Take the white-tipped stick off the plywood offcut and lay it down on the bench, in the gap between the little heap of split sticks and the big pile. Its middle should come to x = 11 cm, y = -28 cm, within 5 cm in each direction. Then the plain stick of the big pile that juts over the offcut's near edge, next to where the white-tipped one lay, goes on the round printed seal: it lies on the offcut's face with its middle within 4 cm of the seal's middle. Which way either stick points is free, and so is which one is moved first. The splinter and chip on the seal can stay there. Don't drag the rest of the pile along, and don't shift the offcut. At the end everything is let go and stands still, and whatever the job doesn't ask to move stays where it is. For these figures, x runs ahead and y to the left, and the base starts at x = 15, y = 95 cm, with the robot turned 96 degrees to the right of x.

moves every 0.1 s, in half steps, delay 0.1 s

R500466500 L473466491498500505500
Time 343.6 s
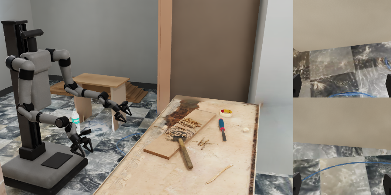C520 R416732630567563461465480408089e310681684 L467733761574565485463522410089e353682796

R499430498 L450428483495502509500
R506406498 L439410477493502509500
R500412494 L437418482495502510500
R496414491 L432424486494502513500
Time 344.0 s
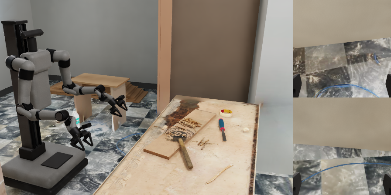C520 R416718631566564461465481408089e309681682 L456717756569570481460515410089e349683798

R500412494 L434422485494502513500e478512487
R502408495 L439418487495500510500e485510478
R502408495 L439416481493500509500
R502410495 L438416479492502512500
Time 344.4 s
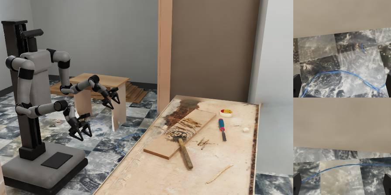C520 R416702630566564461465480409089e310678679 L443701753562575478458509410089e346684796

R503410497 L437414477492502512500
R503410497 L443416480487504501500
R499438498 L467436493496500500500
R501462497 L486470503503496507500
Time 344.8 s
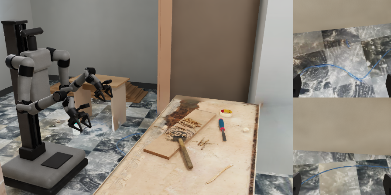C520 R416688630566564460464480409089e312673678 L432687749559575472456502410089e344681794

R502448499e497446510 L473462496498500505500
R496464501e496448512 L476454492497500503500
R500474504 L485466495502498506500
R501484502 L499486503504498505500
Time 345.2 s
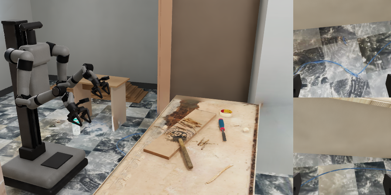C520 R417681629567562460464480409089e311665679 L428683748555579473456500410089e341674794

R494498502 L501488502
R499496503 L500494500
hold
hold
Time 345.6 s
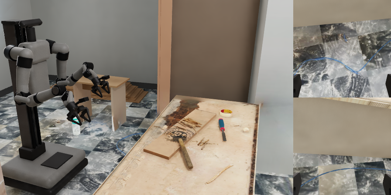C520 R416682629566563460464480409089e311662679 L428682748555579473456500410089e340670794

B505499500
B510498500
B514496500
B517495500
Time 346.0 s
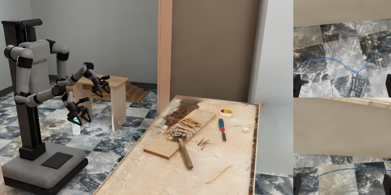C520 R417682628566563460464480409089e312662678 L429682748555579474456500410089e341670793

B518495500
B519495500
B519495500
B519495500
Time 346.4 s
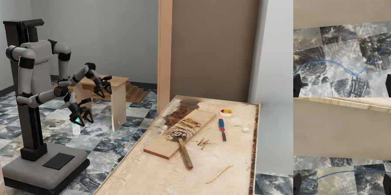C520 R422682626566563460464480409089e316662676 L433682745555579474456500410089e345670790

B519495500
B518495500
B518495500
B518494500
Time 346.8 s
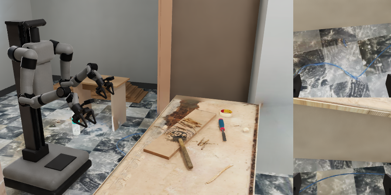C520 R426682623566563460464480409089e320662673 L437682742555579474456500410089e350670787

B519494500
B519494500
B519495500
B519495500
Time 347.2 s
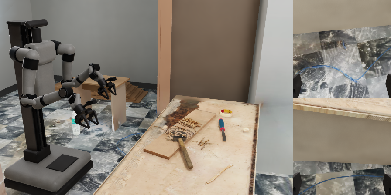C520 R430682620566563460464480409089e324662670 L442682739555579474456500410089e354670784

B519495500
B518495500
B518495500
B518495500
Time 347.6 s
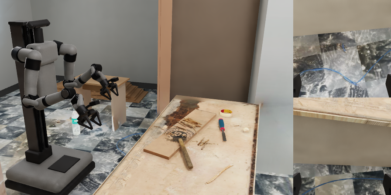C520 R434682617566563460464480409089e329662667 L446682736555579474456500410089e358670781

B519495500
B519495500
B519495500
B519494500
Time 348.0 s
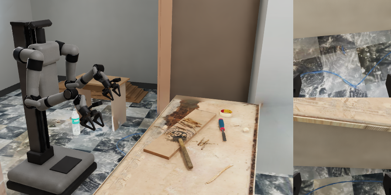C520 R438682614566563460464480409089e333662664 L450682733555579474456500410089e362670778

B518494500
B518494500
B518495500
B519495500
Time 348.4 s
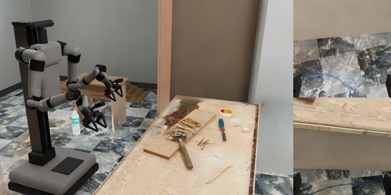C520 R442682611566563460464480409089e337662661 L454682730555579474456500410089e366670775

B519495500
B519495500
B519495500
B518495500
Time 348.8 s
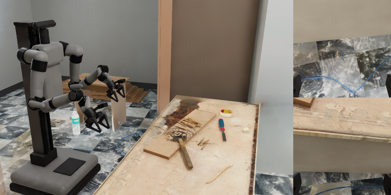C520 R447682608566563460464480409089e341662658 L458682727555579474456500410089e370670772

B518495500
B518495500
B519494500
B519494500
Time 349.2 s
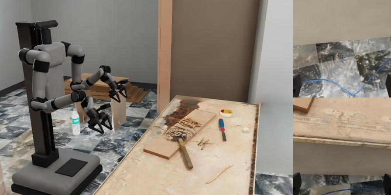C520 R451682605566563460464480409089e345662655 L462682724555579474456500410089e375670769

B519494500
B519495500
B518495500
B518495500
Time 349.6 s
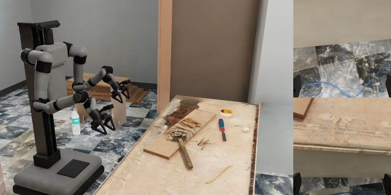C520 R455682602566563460464480409089e349662652 L467682721555579474456500410089e379670766

B518495500
B519495500
B519495500
B519495500
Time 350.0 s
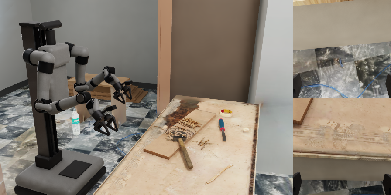C520 R459682599566563460464480409089e353662649 L471682718555579474456500410089e383670763

B519495500
B518495500
B518495500
B518494500
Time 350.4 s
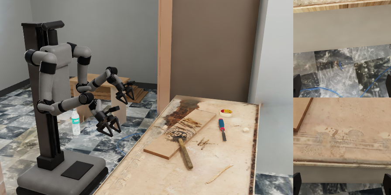C520 R463682596566563460464480409089e358662646 L475682715555579474456500410089e387670760

B519494500
B519494500
B519495500
B519495500
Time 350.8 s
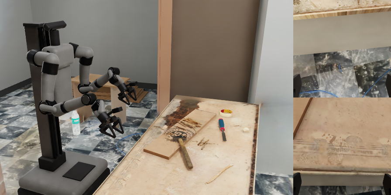C520 R467682593566563460464480409089e362662643 L479682712555579474456500410089e391670757

B519495500
B518495500
B518495500
B518495500
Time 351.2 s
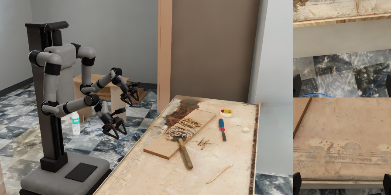C520 R472682590566563460464480409089e366662640 L483682709555579474456500410089e395670754

B518495500
B519495500
B519495500
B519494500
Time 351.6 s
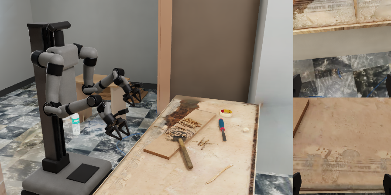C520 R476682587566563460464480409089e370662637 L487682706555579474456500410089e399670751

B519494500
B518494500
B518495500
B518495500
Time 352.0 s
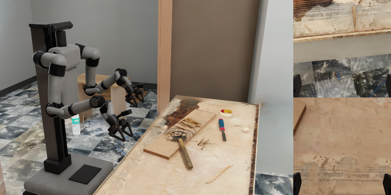C520 R480682584566563460464480409089e374662634 L491682703555579474456500410089e404670748

B519495500
B519495500
B519495500
B519495500
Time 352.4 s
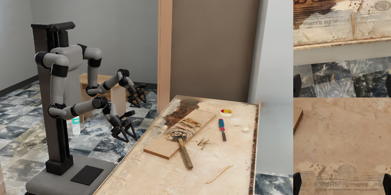C520 R484682581566563460464480409089e378662631 L496682700555579474456500410089e408670745

B519495500
B518495500
B518494500
B518494500
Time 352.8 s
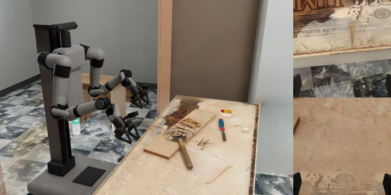C520 R488682578566563460464480409089e383662628 L500682697555579474456500410089e412670742

B519494500
B519495500
B519495500
B519495500
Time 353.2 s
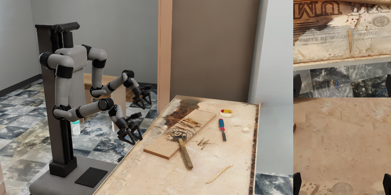C520 R492682575566563460464480409089e387662625 L504682694555579474456500410089e416670739

B518495500
B518495500
B518495500
B519495500
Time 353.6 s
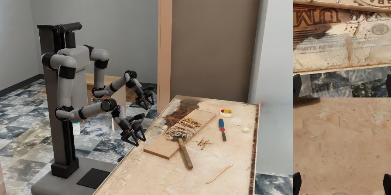C520 R496682572566563460464480409089e391662622 L508682691555579474456500410089e420670736

B519495500
B519495500
B519494500
B519494500
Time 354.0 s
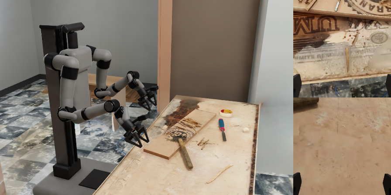C520 R501682569566563460464480409089e395662619 L512682688555579474456500410089e424670733

B518494500
B519495500
B518495500
B519495500
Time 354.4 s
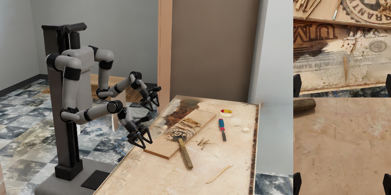C520 R505682566566563460464480409089e399662616 L516682685555579474456500410089e429670730

B519495500
B519495500
B518495500
B518495500
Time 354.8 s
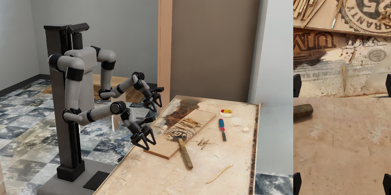C520 R509682563566563460464480409089e403662613 L521682682555579474456500410089e433670727

B518495500
B519495500
B519494500
B519494500
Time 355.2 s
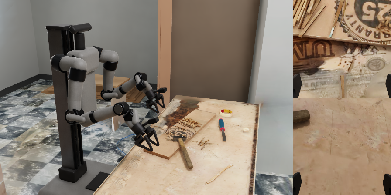C520 R513682560566563460464480409089e407662610 L525682679555579474456500410089e437670725

B519494500
B518495500
B518495500
B518495500
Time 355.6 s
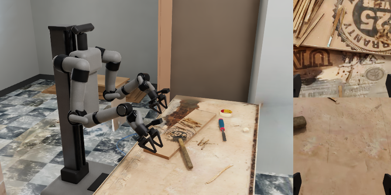C520 R517682557566563460464480409089e412662607 L529682676555579474456500410089e441670721

B518495500
B519495500
B519495500
B519495500
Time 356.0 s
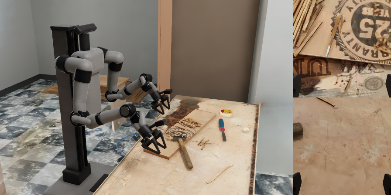C520 R521682554566563460464480409089e416662604 L533682673555579474456500410089e445670719

B519495500
B519495500
B518494500
B518494500
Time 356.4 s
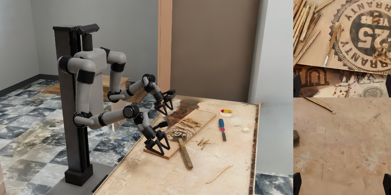C520 R526682551566563460464480409089e420662601 L537682670555579474456500410089e449670716

B518494500
B519495500
B519495500
B519495500
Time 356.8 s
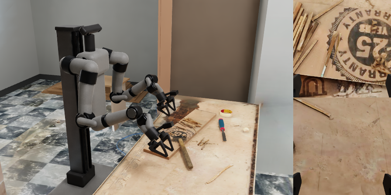C520 R530682548566563460464480409089e424662598 L541682667555579474456500410089e453670713

B514496500
B509497500
hold
hold
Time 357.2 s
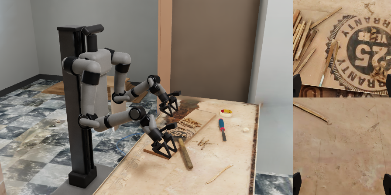C520 R532682546566563460464480409089e427662596 L544682665555579474456500410089e456670711

hold
hold
L511522517502514506460
L521544532506528510460
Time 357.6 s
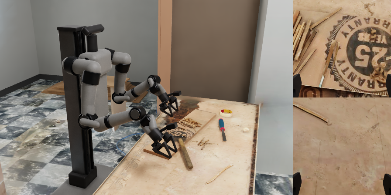C520 R533682546566563460464480409089e427662596 L544684665552580470453499412074e458669714

L522532534507518508460
L518524525506520504464
L515532516502526506480
L516540530507522508494
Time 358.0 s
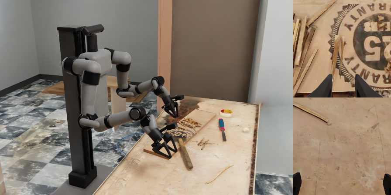C520 R533682546566563460464480409089e427662596 L548692671544584467439500420016e463663728

L505532513504512505500
L502524499501506502500
L499526496
L501522504
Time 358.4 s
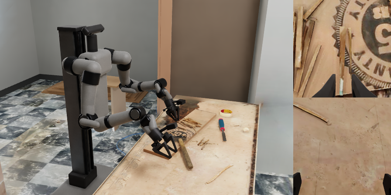C520 R533682546566563460464480409089e427662596 L549699673539585465435499424016e466658735

L501516504500502500500e505486513
L498516501e508486514
L500518504503502501500
L503512501
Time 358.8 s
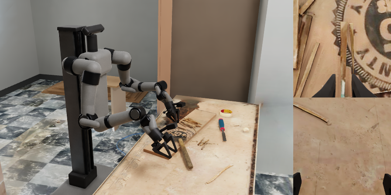C520 R533682546566563460464480409089e427662596 L549702673539585465434499425016e467657737

L503510501
L503504501
L503500503
hold
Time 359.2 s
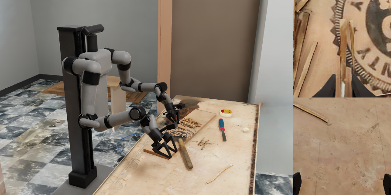C520 R533682546566563460464480409089e427662596 L549704673539585465434499425016e467656737

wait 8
L500504500
L500508500
L498512501
L498514501
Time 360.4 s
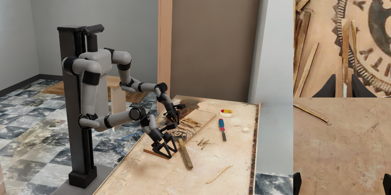C520 R533682546566563460464480409089e427662596 L549705673539585465434500425016e467656737

L498510501
L496504500
L496500500
L496500500
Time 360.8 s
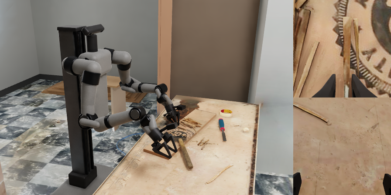C520 R533682546566563460464480409089e427662596 L550706673539585465434500425016e467656737

L496500500
hold
L497502499
hold
hold
hold
hold
hold
L500502500
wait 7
L499500498501500502483
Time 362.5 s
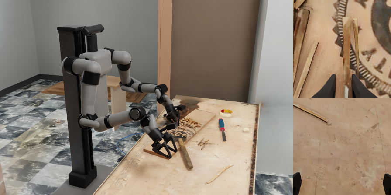C520 R533682546566563460464480409089e427662596 L550707673539585465434500425016e467656737

L499498498501500502483
L500498500500500500495
hold
hold
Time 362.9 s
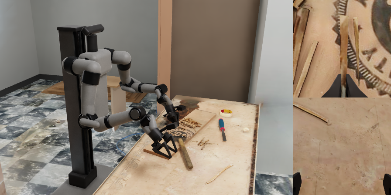C520 R533682546566563460464480409089e427662596 L550707673539585465434500425005e467656737

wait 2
L499478498
L500458500
L502444499
L508438499
L508458499
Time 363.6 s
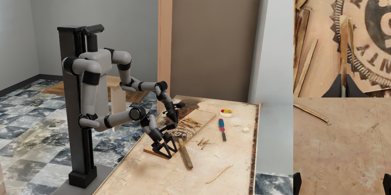C520 R533682546566563460464480409089e427662596 L548700673537586465433499426005e467656737

L508476499
L505490502
L505490502
L505490502
L505490502
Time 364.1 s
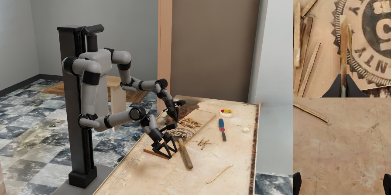C520 R533682546566563460464480409089e427662596 L549698673538586465433499425005e468656737

L504492500
L502494499
L502496499
L502496499
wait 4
L529498491
L557498482
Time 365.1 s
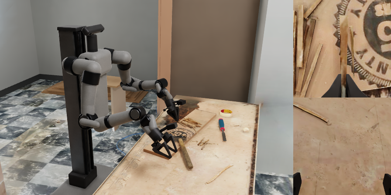C520 R533682546567563460464480409089e427662596 L550698673538586466434499425005e470655736

L568494477
L569492473499500498496
L568496471
L564496473497498499496
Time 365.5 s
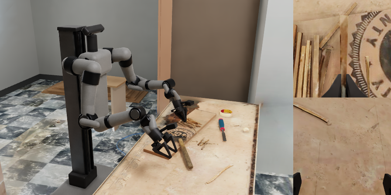C520 R533682546567563460464480409089e427662596 L564698669538586467435499424005e480651730

L567492474
L566496472
L563498473
L567494474499500498496
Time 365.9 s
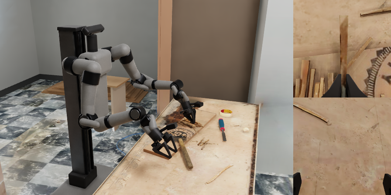C520 R533682546567563460464480409089e427662596 L577698665539586467436499423005e490645722

L570498470
L561500470
L542512475499500498496
L526528483
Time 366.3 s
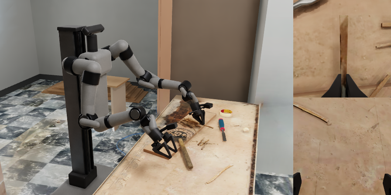C520 R533682546567563460464480409089e427662596 L590698661541585467437500422005e497639713

L512538487
L506538493
L503522492
L505510491
